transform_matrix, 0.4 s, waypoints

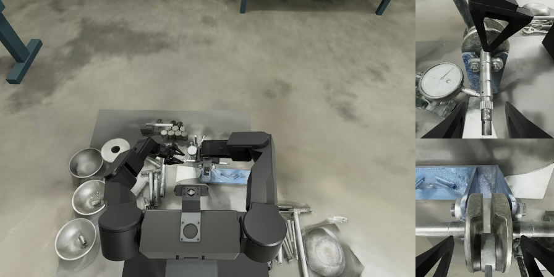R 473 -44 223, 18 -1 -98, 5 100 0, 77. L 487 95 217, -5 -88 -47, -100 5 1, 45. Camera -165 -41 1421, 55 0 -84, 1 -100 1
right matrix: -0.982 0.053 0.180 0.473 0.052 0.999 -0.010 -0.044 -0.180 0.000 -0.984 0.223; gripper: 0.077
left matrix: -0.020 -0.999 -0.048 0.487 -0.469 0.052 -0.882 0.095 0.883 0.005 -0.469 0.217; gripper: 0.045

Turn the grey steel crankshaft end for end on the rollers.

right matrix: -0.981 0.053 0.185 0.474 0.052 0.999 -0.013 -0.043 -0.185 -0.003 -0.983 0.223; gripper: 0.075
left matrix: -0.020 -0.999 -0.048 0.487 -0.468 0.052 -0.882 0.095 0.883 0.005 -0.469 0.217
